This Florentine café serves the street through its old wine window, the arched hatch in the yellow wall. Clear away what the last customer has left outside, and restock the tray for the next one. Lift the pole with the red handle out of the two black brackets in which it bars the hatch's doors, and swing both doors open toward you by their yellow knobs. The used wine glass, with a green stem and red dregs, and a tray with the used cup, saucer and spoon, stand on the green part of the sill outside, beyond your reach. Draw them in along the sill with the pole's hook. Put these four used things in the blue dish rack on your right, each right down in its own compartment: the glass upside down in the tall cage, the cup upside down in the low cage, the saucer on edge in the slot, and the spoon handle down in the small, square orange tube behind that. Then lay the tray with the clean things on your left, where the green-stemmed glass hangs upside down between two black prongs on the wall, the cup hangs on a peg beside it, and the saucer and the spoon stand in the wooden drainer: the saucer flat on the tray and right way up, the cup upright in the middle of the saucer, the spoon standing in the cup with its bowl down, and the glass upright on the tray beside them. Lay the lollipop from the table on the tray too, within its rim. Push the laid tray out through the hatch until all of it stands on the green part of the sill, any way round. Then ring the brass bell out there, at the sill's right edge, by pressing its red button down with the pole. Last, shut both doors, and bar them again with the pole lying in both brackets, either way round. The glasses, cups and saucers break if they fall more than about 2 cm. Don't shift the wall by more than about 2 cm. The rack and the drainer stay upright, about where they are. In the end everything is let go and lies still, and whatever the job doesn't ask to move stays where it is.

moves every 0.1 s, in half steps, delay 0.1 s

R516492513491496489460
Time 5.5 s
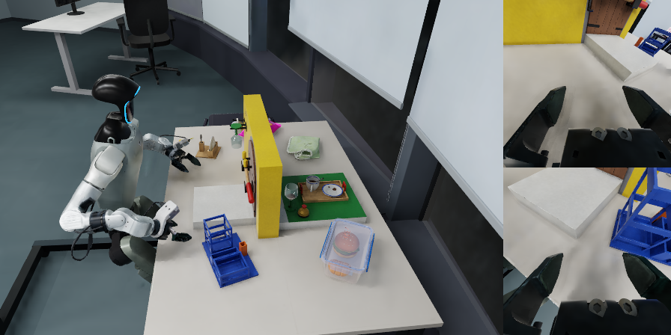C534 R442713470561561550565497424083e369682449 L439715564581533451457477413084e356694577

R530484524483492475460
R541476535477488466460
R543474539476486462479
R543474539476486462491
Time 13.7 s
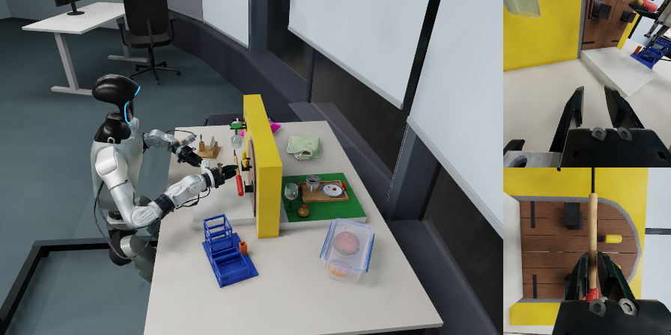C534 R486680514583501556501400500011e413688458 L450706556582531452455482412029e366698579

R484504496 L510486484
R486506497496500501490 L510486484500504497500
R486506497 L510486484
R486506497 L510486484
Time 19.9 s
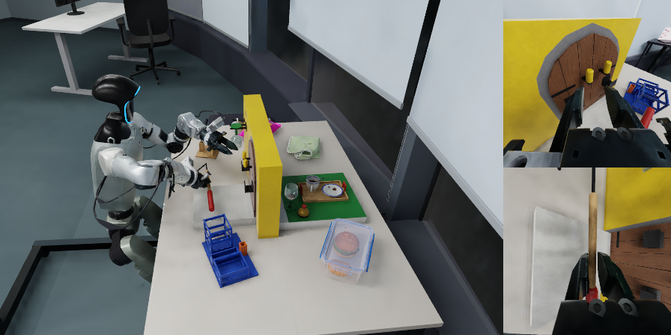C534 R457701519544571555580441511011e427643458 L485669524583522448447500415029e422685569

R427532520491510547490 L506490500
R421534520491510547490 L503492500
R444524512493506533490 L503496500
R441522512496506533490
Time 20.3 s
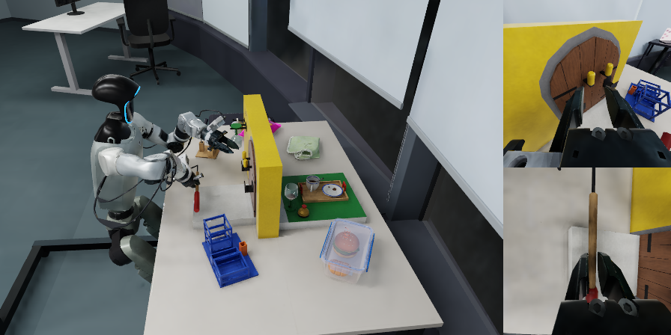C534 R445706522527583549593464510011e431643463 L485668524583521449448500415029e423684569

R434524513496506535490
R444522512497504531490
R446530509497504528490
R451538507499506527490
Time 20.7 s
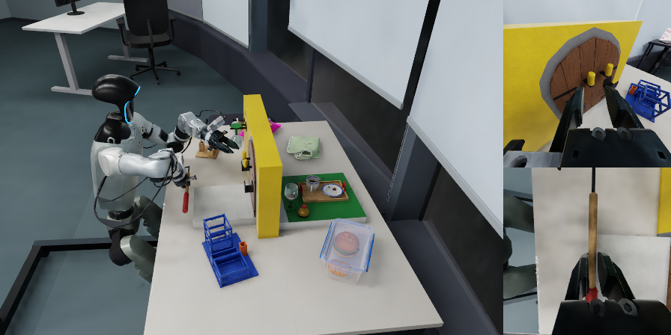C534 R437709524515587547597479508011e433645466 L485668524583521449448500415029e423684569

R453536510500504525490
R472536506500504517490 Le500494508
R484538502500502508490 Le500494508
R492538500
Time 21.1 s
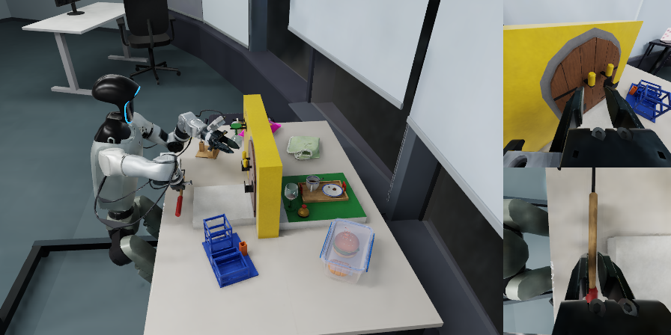C534 R431716526507588547599490505011e435649468 L486668525584521450448501414029e423684569

R496530501 L496500496
R496524501
R494518500
R494518500
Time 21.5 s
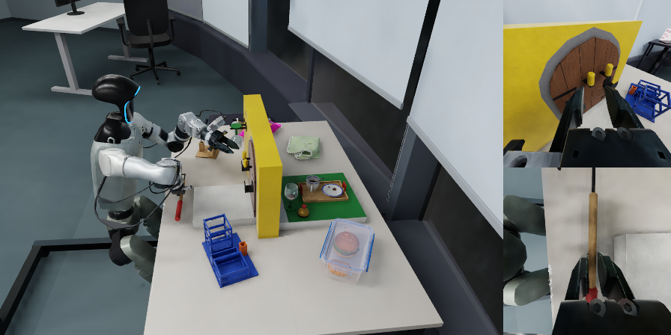C534 R431720526507588547599489505011e435653469 L485668524583521449448500415029e423684570

R494518500
R492522500
R494520500
R493514501500498503518
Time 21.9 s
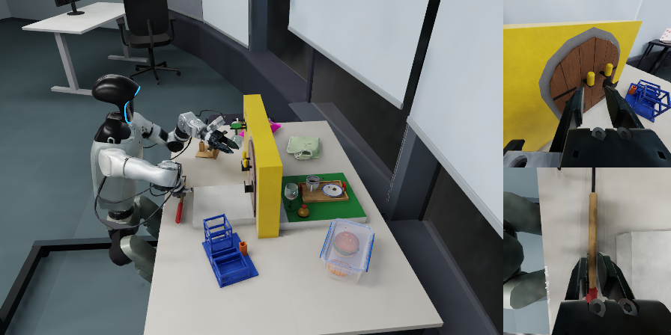C534 R431723526507588547599489505011e435655469 L485668524583521449448500415029e423684570

R494506500500498503518
R492504500500498503514
R490504499
R490504499
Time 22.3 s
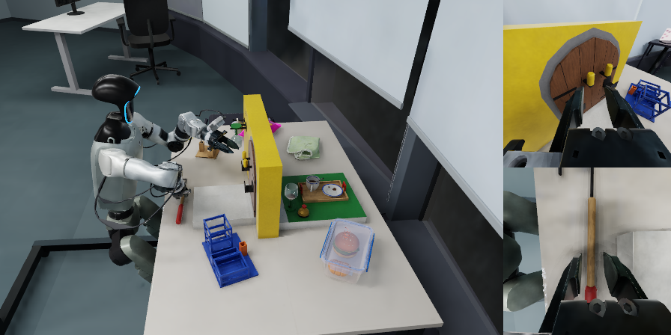C534 R432723526508588547599489504027e436656469 L485668524583521449448500415029e423684570

R490504499
R492504500
R493502501
R494502500
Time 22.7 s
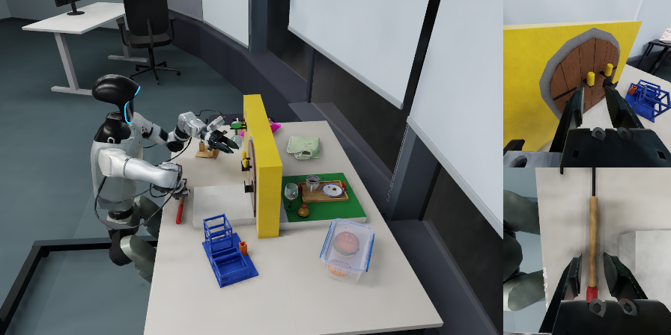C534 R431724526507588547599489505027e436656469 L485668524583521449448500415029e423684570

hold
hold
hold
hold
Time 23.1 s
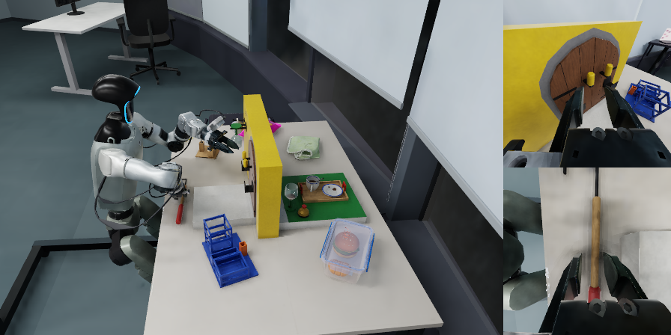C534 R430724526506588547599490505027e435655469 L485668524583521449448500415029e423684570

R500472494
R500444489
R515424479507508499500
R525422474514514500500
R546430473523522497500
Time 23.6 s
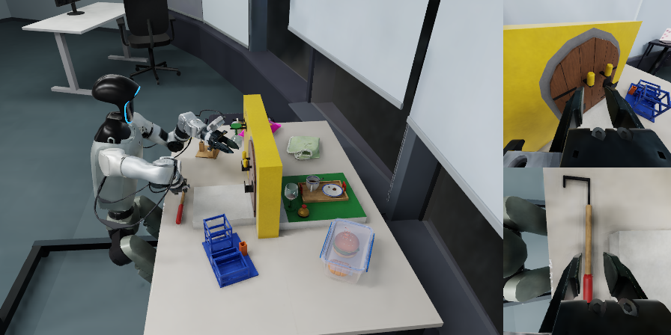C534 R434713522511586549599488500027e431649463 L485668524583521449448500415029e423684570

R558434481531522494500
R569440481534526491500
R576438480534526488500
R579436477534528488500
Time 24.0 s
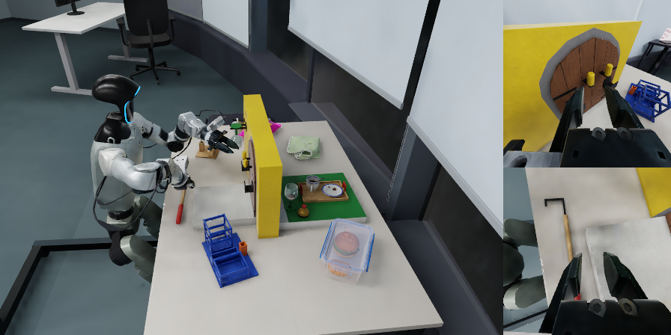C534 R444703518521576561598487483027e423645452 L485668524583521449448500415029e423684570

R580436475534528488500
R580436475535528487500
R583434475535530487500
R585430474535530487500
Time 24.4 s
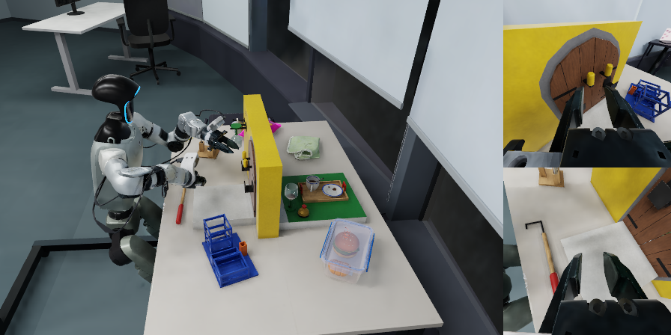C534 R456694513536562570592486464027e416645448 L485668524583521449448500415029e423684570

R583430472535532490500
R583430470537532488500
R585430468537532488500
R586426467537534488500
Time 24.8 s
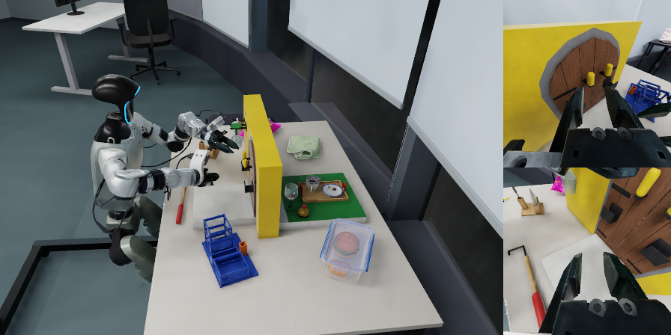C534 R469684509551545573584490447027e415645446 L485668524583521449448500415029e423684570

R587424465537534488500
R583426467538534490500
R586426464538534490500
R559444474525524491500
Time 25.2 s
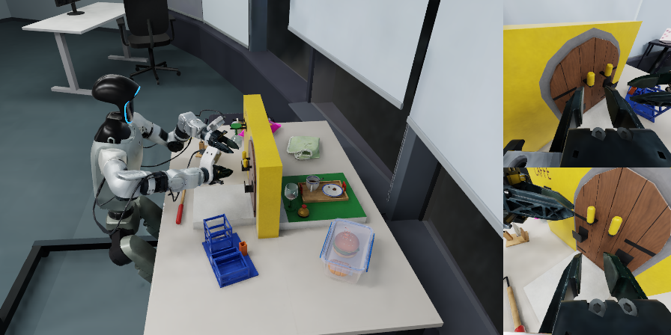C534 R482674504566529569573498431027e416646447 L485668524583521449448500415029e423684570

R532464484514514494500
R514480491507506496500
R510484493504504496500
R508484494504504496500
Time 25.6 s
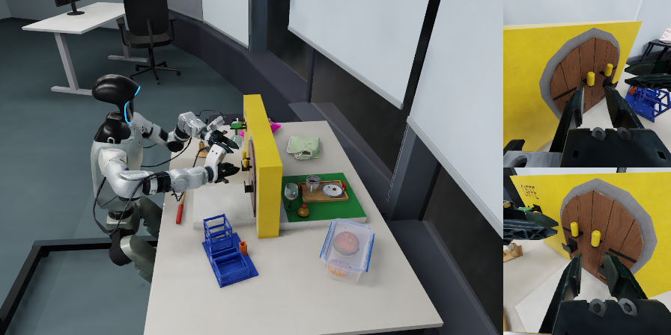C534 R486672503570524567569501428027e417646447 L485668524583521449448500415029e423684570

R507486496
R507488496
R504492496
R503496497
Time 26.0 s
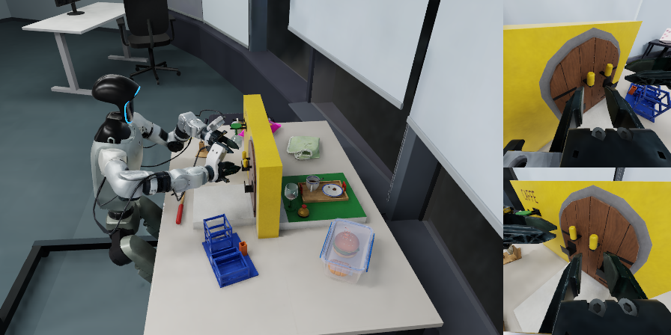C534 R487670503571522567569501427027e417646447 L485668524583521449448500415029e423684570

hold
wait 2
R513502510 L514504494
R523502517 L524508490500498500500
R527504521499502501500 L531510488
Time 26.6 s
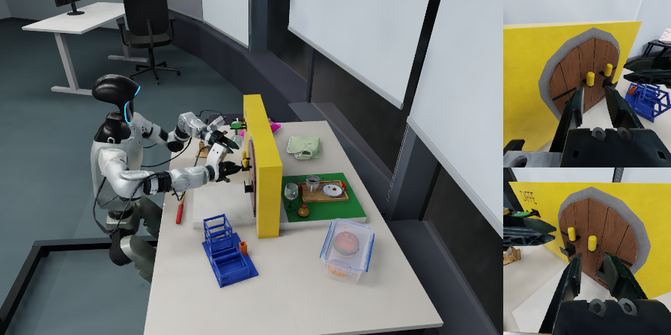C534 R488670504571522567568501427027e418647448 L486669524583522449448500415029e423684570

R517500514 L524504493
R514502511 L520500491
R513502513 L517500491
R514502517 L517500491503498497500
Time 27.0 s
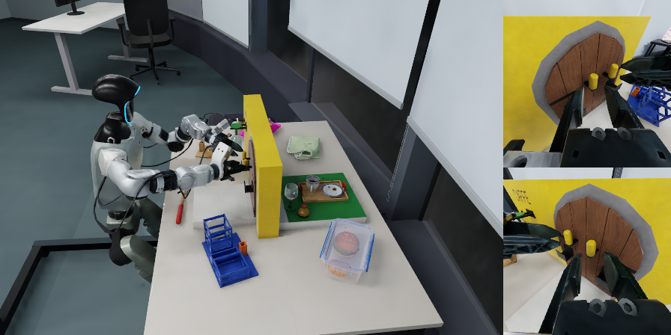C534 R491671506572523566568501426027e421647450 L490670522583522449448500414029e424683569

R513498513 L515498493
R511498511 L514498491
R510500513 L515498490
R509500514 L513498490
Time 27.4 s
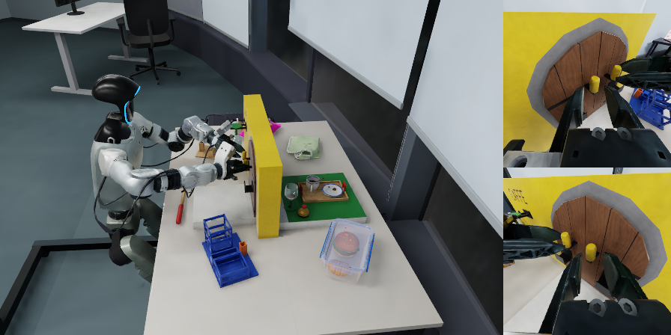C534 R493671507572523566567501426027e423648452 L492671521584522450449501414029e424682568

R504498510500500500495 L508496494500500497495
R503496506500500500495e503510500 L506494497500500497495
R500496506500500500490e501508499 L503492497500500497490
R500496506499498499490 L503494500501500499490
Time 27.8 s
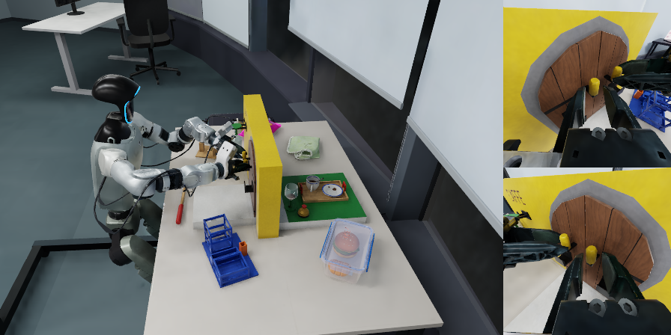C534 R494672508572523565566503425020e424649452 L493671521584522450449500414022e425682567

R500496506497498497490 L501494499501500499490
R499498504497498497492 L501496499500500500492
R500500503499500499493 L501498499500500500493
R500498503499500499495 L501498499500500500495
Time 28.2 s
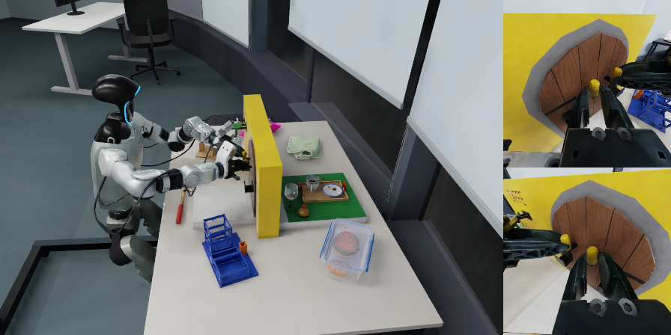C534 R494671508572523566567502426015e424650452 L493671521584522450449501414015e425682567

R500498503500500500495 L501498499500500500495
R500498503500500500505 L501500499500500500505
L501500499
L503498500
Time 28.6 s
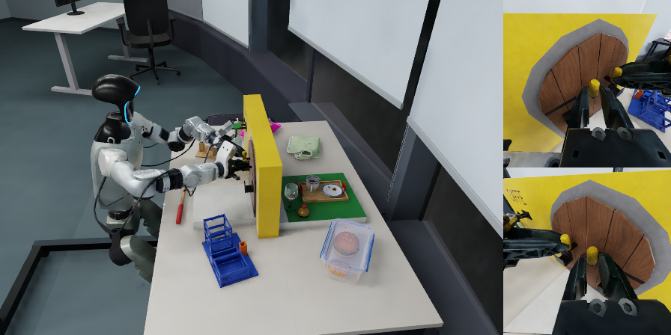C534 R494671508572523565567502426015e423649452 L493671521584522450449501414015e425682567

L501498499
R482500490 L480500509
R462500479 L458500515
R450500465 L444500526
R453500457 L444500534
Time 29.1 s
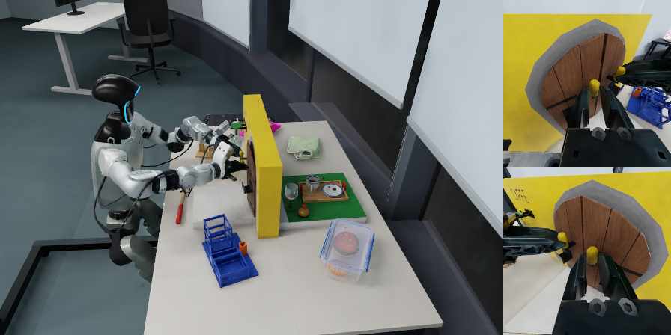C534 R489671505572524565567502426015e420648449 L488671522584521450448501414015e423684569

R461500451 L451500544
R467502445 L455500551
R477502441 L465502558
R484502436 L472502562
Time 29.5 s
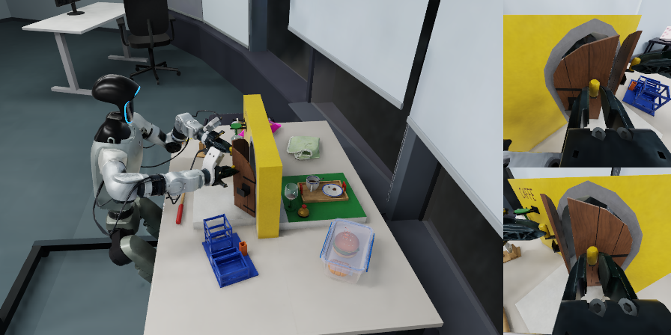C534 R483671496572523566567502426015e412646445 L480671530583521449447501415015e418687574

R494502435 L481502565
R502500435 L489502565
R505500452 L498502548
R511500457 L503502542
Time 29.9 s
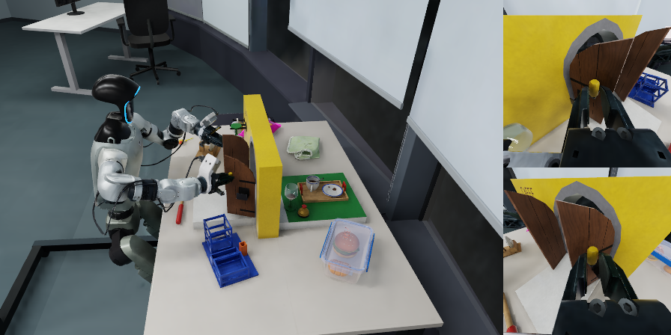C534 R482671488570523567569501427015e408646443 L477671539583521448447501415015e413687581

R514502460 L507502538
R517502457 L509502540
R518500462503506500500 L510502535
R514500474 L509502531500494500500
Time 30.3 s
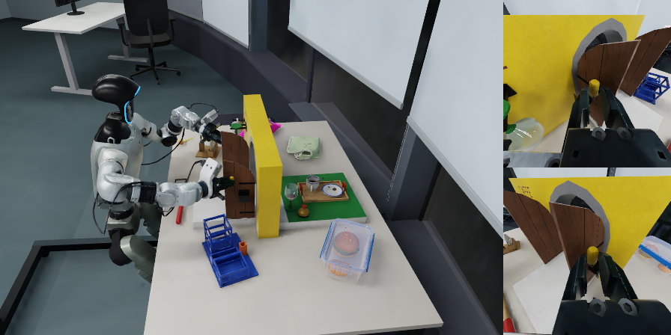C534 R484671482571524566568500427015e408646443 L477671543582522447446501416015e411686584

R511500483 L512502528500494500500
R508500489 L513502530500494500500
R511502486 L514502531500494500500
R513500487 L514502531499492499500
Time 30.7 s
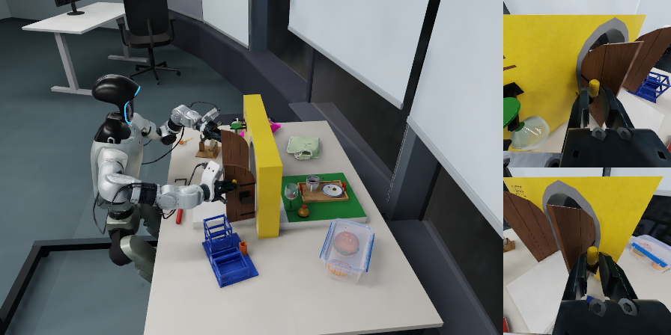C534 R486671479572524566568500426015e409646443 L478671546582522446445501417015e410685586

R510500490 L514502528499492499500
R504502496504500501514 L513502524499492499514
R501500501504500501505 L510502518500492500505
L503502506
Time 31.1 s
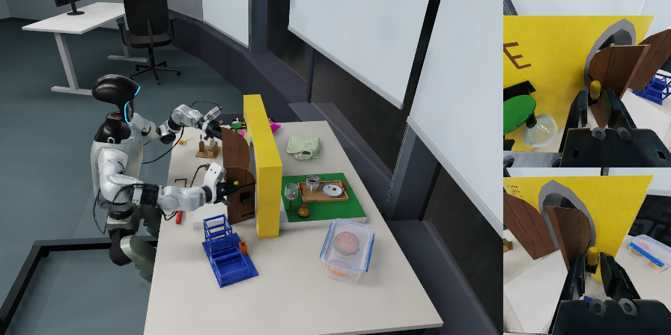C534 R487671478572523566567500426023e410647444 L480671549584520449448501415023e409684587

L501504504
L500504503
L499506504
L499504504
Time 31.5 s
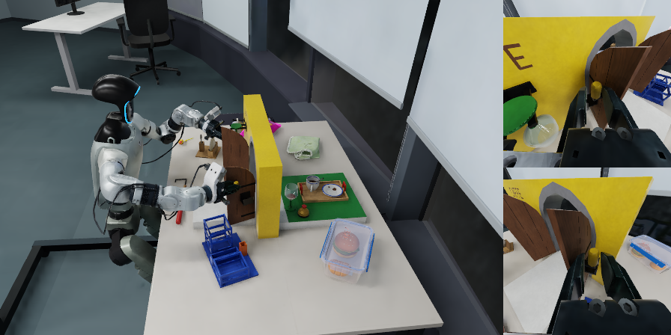C534 R488671478572522565567501426020e410647444 L480671549584521450448501414020e409684587

L500504503
hold
hold
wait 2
R479496479 L477496514
